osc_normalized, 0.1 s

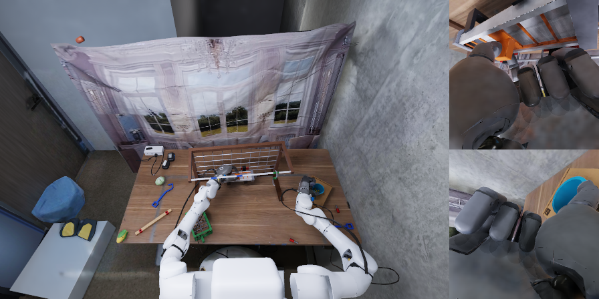R 580 -497 154, 21 -94 -26, -98 -22 0, 81, tips -63 -123 231, -60 -223 231, -17 -147 130, 6 -146 128, 25 -145 122. L 689 -17 126, 14 -49 -86, 99 10 10, 10, tips -73 155 215, -75 173 216, -37 148 124, -17 150 124, 3 154 118. Camera -89 39 1346, 63 2 -77, 0 -100 -3

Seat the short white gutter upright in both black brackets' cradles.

[0.000, 0.000, 0.000, 0.000, 0.000, 0.000, -0.76, 0.000, 0.000, 0.000, 0.000, 0.000, 0.000, 0.000, 0.000, 0.000, 0.000, 0.000, 0.000, 0.000, 0.000, 0.000, 0.001, -0.002, -0.002, 0.000, 0.000, 0.000, 1.00, 0.000, 0.000, 0.000, 0.000, 0.000, 0.000, 0.000, 0.000, 0.000, 0.000, 0.000, 0.000, 0.000, 0.000, 0.000]
